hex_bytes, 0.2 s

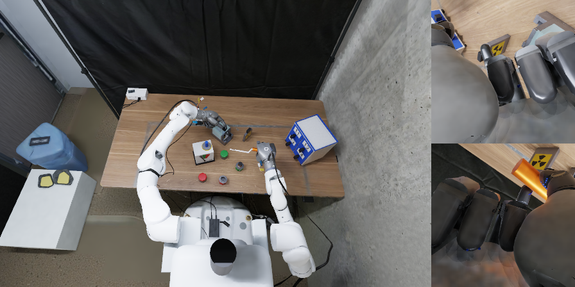R 249 1106 552, 10 90 43, -20 44 -88, 16, tips -53 -153 225, -52 -177 225, -27 -140 130, -8 -146 122, 9 -152 116. L 63 1104 686, 60 45 -66, 13 76 64, 40, tips -62 147 219, -63 199 219, -28 152 127, -8 157 118, 9 162 111. Camera 1314, 1 88 47, 100 -1 0

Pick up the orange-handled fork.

70F7A17CF81C7E17FBFFF8008008008008008008008008008008008008008008007CA7B285B8418A57DA959800800800800800800800800800800800800800800800
